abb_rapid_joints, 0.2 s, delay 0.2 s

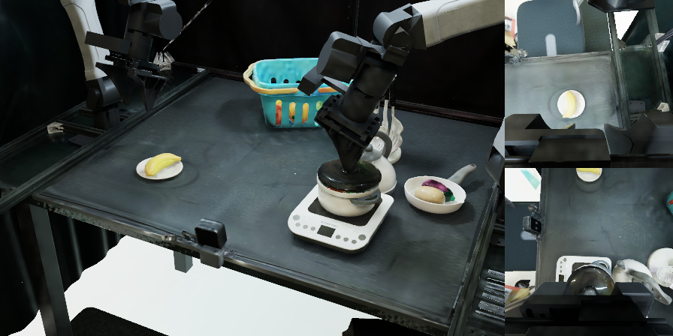R joints 21 86 71 -55 12 28, -133 -188 123, 2 40 -92, 100 -3 1, 23. L joints -10 69 62 -78 25 77, -91 294 137, -42 7 -91, 13 99 2, 58. Camera -1070 -435 656, 79 37 -49, 42 -91 -1
T_ROB_R: MoveAbsJ [20.7,86.2,71.5,-54.8,12.0,28.2], vmax, fine, tool0;
T_ROB_R: g_MoveTo 22.7;
T_ROB_L: MoveAbsJ [-9.5,69.5,62.0,-77.9,24.6,77.0], vmax, fine, tool0;
T_ROB_L: g_MoveTo 57.9;

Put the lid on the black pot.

T_ROB_R: MoveAbsJ [20.9,86.0,71.2,-54.4,12.1,28.4], vmax, fine, tool0;
T_ROB_R: g_MoveTo 43.4;
T_ROB_L: g_MoveTo 57.8;
